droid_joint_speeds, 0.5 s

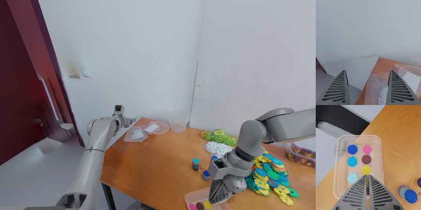R joints 42 -71 -160 -134 26 -27 39, 56 -198 18, -6 27 -96, 97 22 1, 3. L joints 68 0 0 -101 0 55 1, 508 233 117, 88 1 -47, 1 -100 -1, 119. Base. Camera -240 25 584, 90 -1 -43, -1 -100 0

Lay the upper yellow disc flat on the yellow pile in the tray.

[0.02, -0.02, -0.03, -0.03, -0.02, -0.01, -0.01, 0.97, 0.00, 0.00, 0.00, 0.00, 0.00, 0.00, 0.00, 0.01, 0.000, 0.000, 0.000]
